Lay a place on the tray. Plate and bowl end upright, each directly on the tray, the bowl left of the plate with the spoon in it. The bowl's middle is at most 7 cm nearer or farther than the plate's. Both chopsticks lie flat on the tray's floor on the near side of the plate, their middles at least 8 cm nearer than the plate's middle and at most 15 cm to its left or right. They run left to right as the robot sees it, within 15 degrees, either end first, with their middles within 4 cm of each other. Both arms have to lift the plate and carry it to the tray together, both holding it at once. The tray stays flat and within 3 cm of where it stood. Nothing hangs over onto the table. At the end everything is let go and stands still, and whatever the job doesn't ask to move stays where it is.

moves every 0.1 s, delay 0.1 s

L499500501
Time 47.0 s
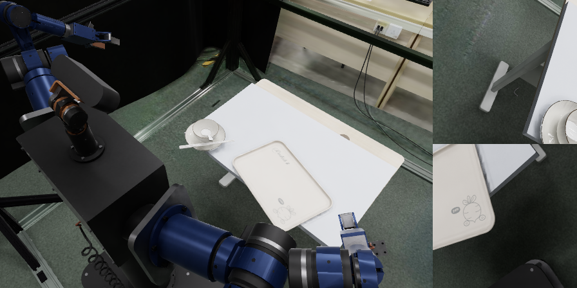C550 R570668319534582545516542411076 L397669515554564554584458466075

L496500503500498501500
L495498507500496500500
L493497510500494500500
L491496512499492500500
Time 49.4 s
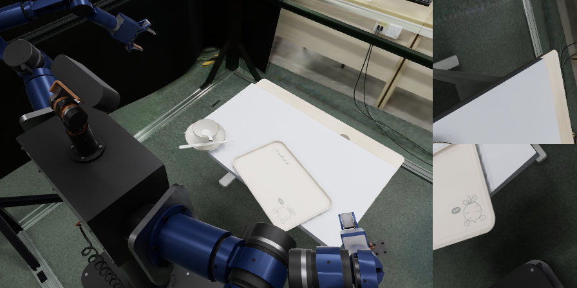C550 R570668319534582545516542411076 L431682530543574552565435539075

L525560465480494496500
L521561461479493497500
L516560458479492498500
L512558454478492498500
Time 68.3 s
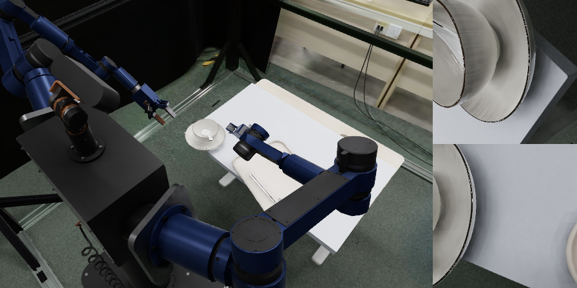C550 R516744462487579560576547456076 L446744485567569471434572519074

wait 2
R498503500500500500460 L502505503500500500460
R497506499500500500460 L505509507500500500460
R496507498500500500460 L506509508500501500461
R496507499500500500476 L506509507500501500481
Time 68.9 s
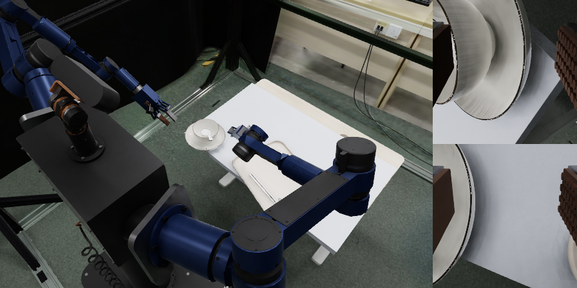C550 R515746462487579560576547456028 L447747487566569471433572519028

R496507499500500500493 L506510506
R496507499 L507510505
R496507499 L507510505
R497507500 L507509505
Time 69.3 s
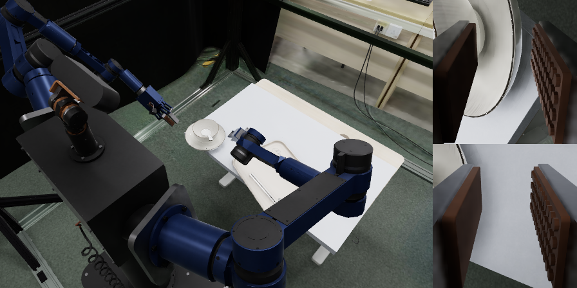C550 R514749462487579560577547456021 L450751490566569471433572519024

R497507500 L508510504
R496507500 L508511502
R496507500 L508510501
R497507500 L509510500
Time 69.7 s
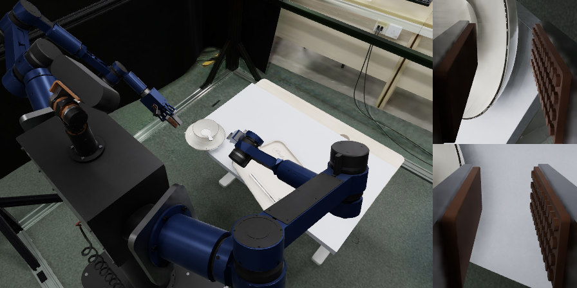C550 R512752462487579560577547456021 L453755491566569471433572519024

R497507501 L509510500
R497507501 L509510499
R497507502 L509510498
R498507503 L509509497
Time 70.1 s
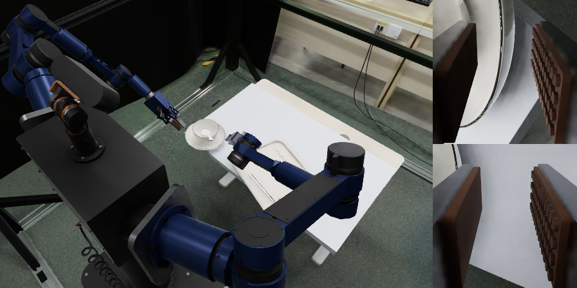C550 R511755462487579560576547456021 L457760491566569471433572519024

R498507503 L509509497
R498504501 L508508496
L508508495
L507506497
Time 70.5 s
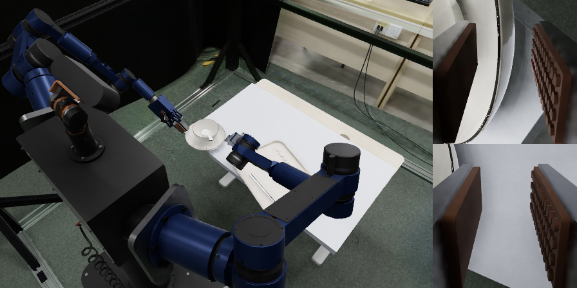C550 R511757463487579560576547455021 L460764489566569471433572519024

L506505498
L503503498500500499475
L501501499500500499475
L500500500500500500486
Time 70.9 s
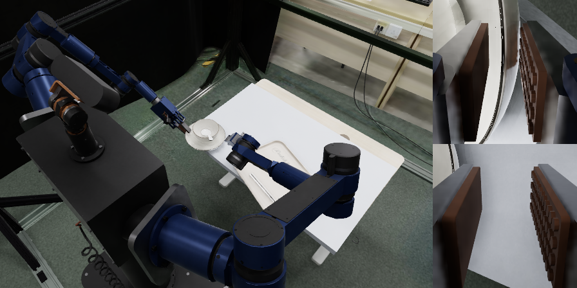C550 R511757463487579560576547455021 L462765490567569471434573519009

L500499500500500500492
L500500500500500500492
L500500500500500500492
R500502502 L505500497
R500504503 L511500495
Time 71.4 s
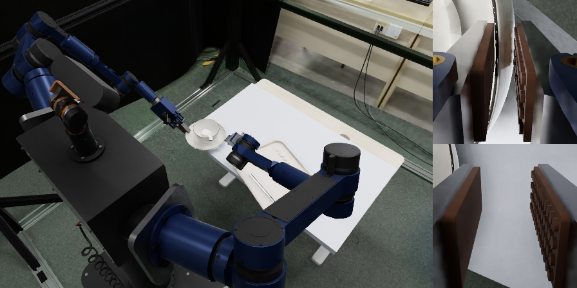C550 R511757463487579560576547455021 L462765489567569471434572519009

R499505503 L513500494
R498505503 L512500495
R498505503 L513499495
R499505504 L513499494
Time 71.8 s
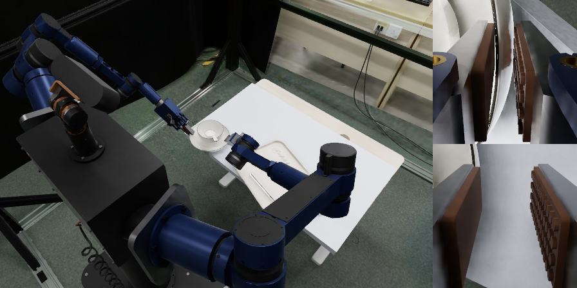C550 R510759465487579560576547456021 L468765487567569471434572519008

R499505504 L513500494
R498506505 L507500497
R498508506 L502499499
R498507504
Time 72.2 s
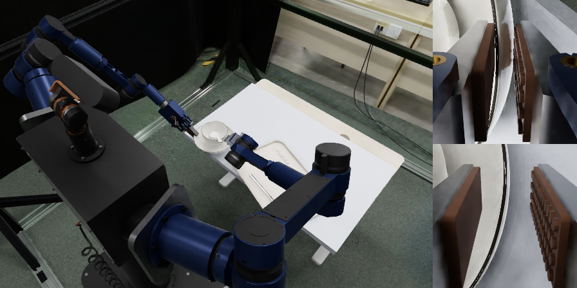C550 R510762467487579561577547456021 L471765485567569471434572519008

R498506504
R498506505
R498506504
R499503502500500500478
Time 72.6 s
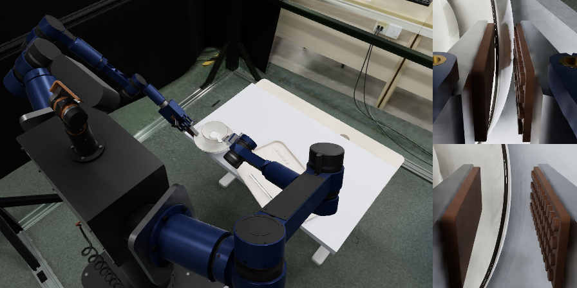C550 R509764469487579561577547456021 L471765485567569471434573519008

R500501500500500500478
R500500500500500500491
hold
hold
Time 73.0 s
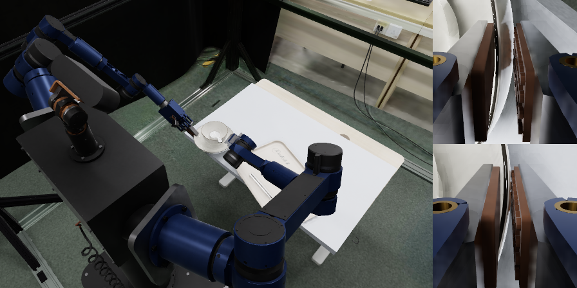C550 R509764469487579560576547456005 L471765485567569471434573519008

hold
R500495500 L500495500
R500490500 L500491500
R500483500 L500484501
R500478501 L500478501
R501487501 L500487502
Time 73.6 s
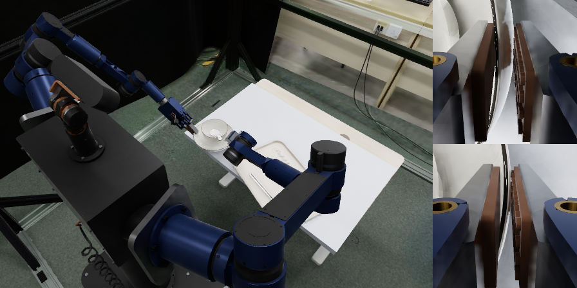C550 R509759469487579560576547455005 L471760485567569471434572519008

R501496501 L500497501
hold
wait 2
R507494495 L507494496
R513489490 L513488491
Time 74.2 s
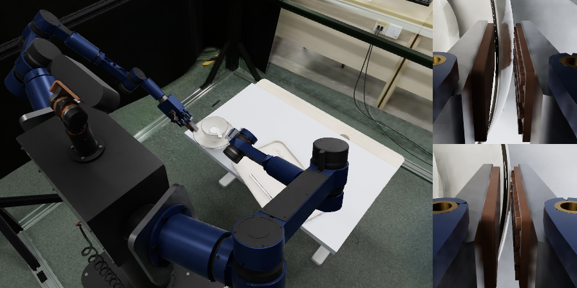C550 R510756468487579560576547455005 L472757484567569471434572519008

R523481485 L521480486
R529475482 L528474481
R530475482 L528474481
R528477484 L525477483
